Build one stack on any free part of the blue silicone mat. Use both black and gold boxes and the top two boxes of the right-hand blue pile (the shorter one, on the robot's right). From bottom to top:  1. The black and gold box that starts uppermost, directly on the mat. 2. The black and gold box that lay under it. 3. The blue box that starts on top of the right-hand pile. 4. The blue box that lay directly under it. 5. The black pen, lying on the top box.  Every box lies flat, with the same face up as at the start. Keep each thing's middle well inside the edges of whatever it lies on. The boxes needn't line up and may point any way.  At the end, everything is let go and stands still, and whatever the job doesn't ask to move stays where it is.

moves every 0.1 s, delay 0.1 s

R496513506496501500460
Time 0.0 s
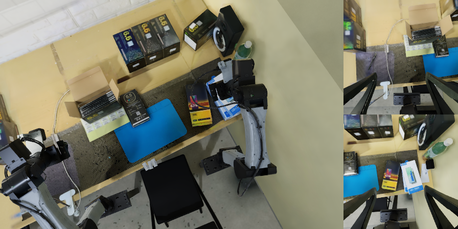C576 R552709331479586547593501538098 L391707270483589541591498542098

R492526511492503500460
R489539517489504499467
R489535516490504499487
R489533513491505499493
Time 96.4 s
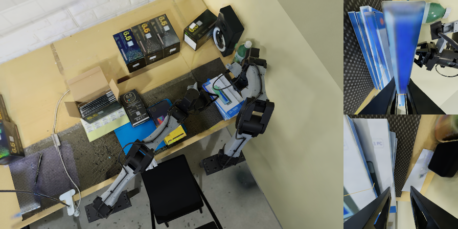C576 R584767352495600503581503559038 L552759339587535534527408527013

R500500500500500500492 L497428501508500492495
R500500500500500500492 L497428501509500492495
R500500500500500500492 L497428502509500492495
R500500500500500500492 L497429502509500492506
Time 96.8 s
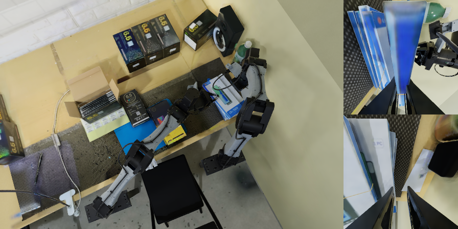C576 R584767352495600503581503559026 L552757339587536534527408528013

R500500500500500500492 L497431502509500492500
R500500500500500500492 L496428502510500491500
R500500500500500500492 L496429502509500491500
R500500500500500500493 L495423501510500491500
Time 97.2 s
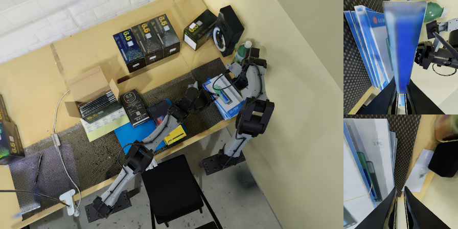C576 R584767352495600503581503559014 L552756339587535534527408528013

R500500500500500500494 L495424501510500491500
R500500500500500500495 L496426502510500491500
R500500500500500500495 L496430502510500491500
R500500500500500500495 L496435502509500491500
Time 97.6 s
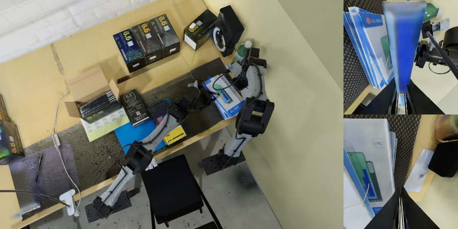C576 R584767352495600503581503559000 L552752339588534534526407526013

L497450501507500494500
L497459501506499495500
L498467501505499496500
R500500500500500500506 L498472501504499496500
L498477502503499497500
L499481501503498498500
L499483501502498498500
L499485502502498498500
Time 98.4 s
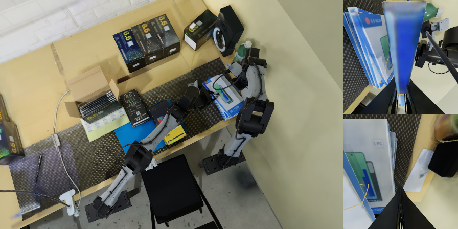C576 R584767352495600503581503559000 L552753339588535534526407527013

L499488503502498498500
L499491503
L499493503501498499500
L499494503
L499493503
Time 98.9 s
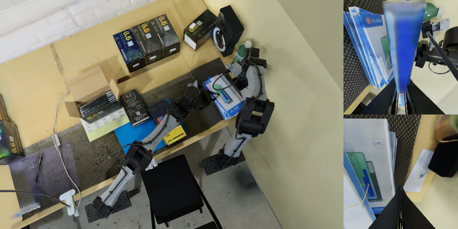C576 R584767352495600503581503559000 L552753339587535533527408528013

L500492503502498499500
L500491503502498498500
L500491504502498498500
L499491504503498498500
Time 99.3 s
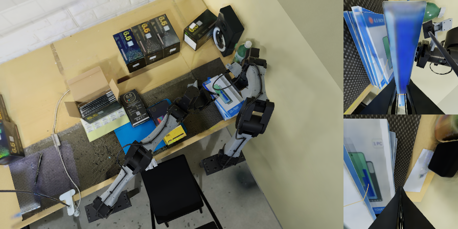C576 R584767352495600503581503559000 L552754339587536533527408528013

L499491504503498498500
L500491504502498498500
L500490504502498498500
L500491504503498498500
L500490504503498498500
L500490504503498498500
L500490504503498498500
L500490504503498498500
L490479502504498497500
L480468500505497497500
L473454497506498496500
L475433501509498493500
L467436503509499493500
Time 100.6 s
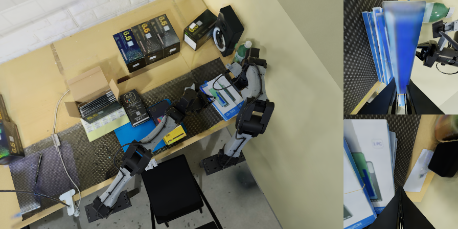C576 R584767352495600503581503559000 L545755337585539534529410531012

L461444501510501494500
L457455496508503495500
L456460495508504495500
L458461493509505495500
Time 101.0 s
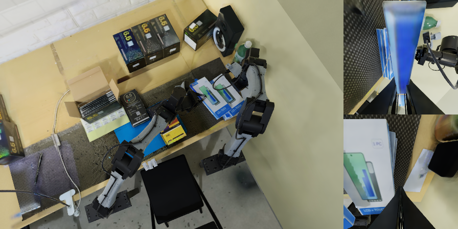C576 R584767352495600503581503559000 L532754337584541535530410532013

L459462490509507495500
L472459491510507494500
L473459488510507494500
L471462484509507494500
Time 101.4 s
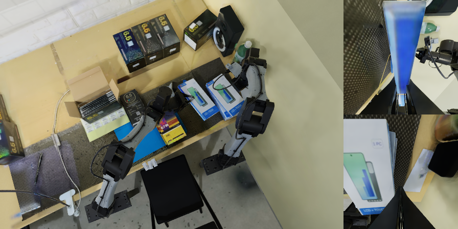C576 R584767352495600503581503559000 L520755336585542533532410531013

L464466480508507494500
L472465486508506494500
R500501501 L471466485509506494500
R501501502 L471468481509506494500
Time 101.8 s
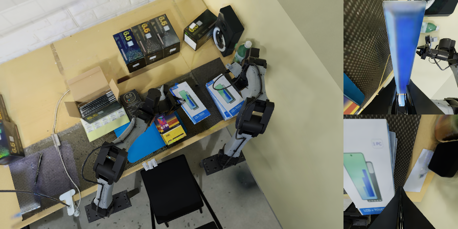C576 R584767352495600503581503559000 L509756333586541531532411531013

R501502503501500500500 L466471473508507494500
R501502503 L474469480508506494500
R501505503 L474469480509506494500
R501507504 L474471476509506494500
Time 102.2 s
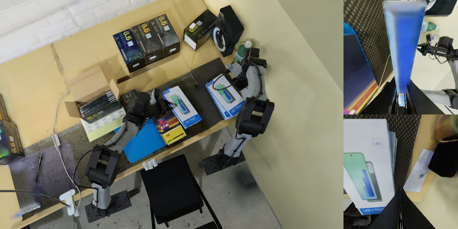C576 R584767352495600502581503559000 L499757327587541529532410530013

R501510505 L469476468507507494500
R501508506 L476474476507506494500
R501509506 L477476475508506494500
R501509506 L478479472508506494500
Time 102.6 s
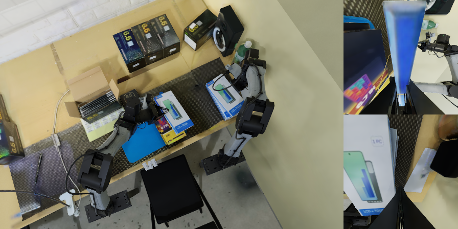C576 R584769351495600501581503559000 L490758321588540527532410530013

R501509506 L477482468507507494500
R501507507 L484487476506506495500
R501506507501500500500 L493490483507506495500
R501505507 L499492486507506495500
